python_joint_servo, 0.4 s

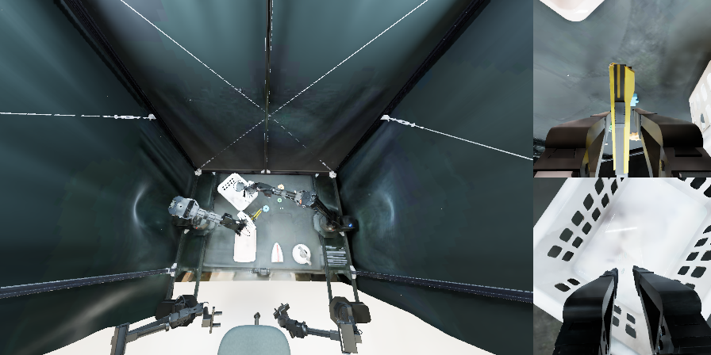R joints -20 41 -32 10 48 -17, 180 160 119, 5 56 -83, 100 -10 0, 13. L joints -13 2 33 43 44 92, 18 73 107, 41 -40 -82, 70 71 0, 20. Camera -241 1 1259, 45 -1 -89, 1 -100 2
right.servo_j([-0.342, 0.712, -0.566, 0.170, 0.839, -0.300])
right.gripper.move(0.013)
left.servo_j([-0.219, 0.028, 0.583, 0.747, 0.762, 1.609])
left.gripper.move(0.020)

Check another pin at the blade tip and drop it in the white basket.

right.servo_j([-0.447, 0.621, -0.561, 0.322, 1.051, -0.730])
left.gripper.move(0.000)
